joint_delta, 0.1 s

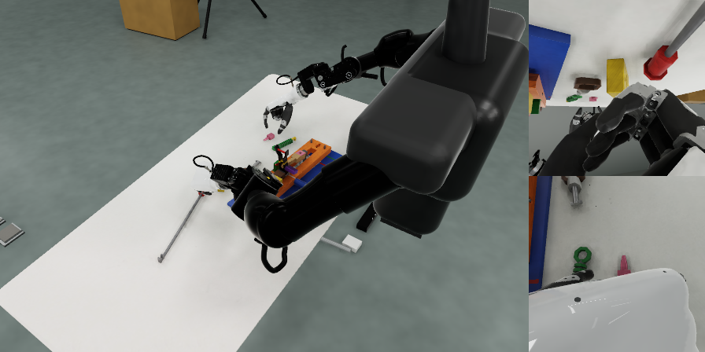R joints 55 -16 10 41 -66 8 -10, 534 -193 37, 5 64 -77, 98 -20 -10, 52, tips -36 107 225, -29 175 204, -40 120 158, -60 125 150, -80 130 142. L joints -42 21 -21 -68 73 16 21, 513 114 66, 30 -81 -50, 94 34 0, 33, tips 36 120 223, 31 170 207, 41 123 159, 61 128 151, 82 134 144. Camera -118 796 841, 43 -62 -65, -82 -57 0

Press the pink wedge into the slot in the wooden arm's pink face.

R471516493484472420530484t500507499i499495501l500500500 L500500500500500500500506t500500500i500500500
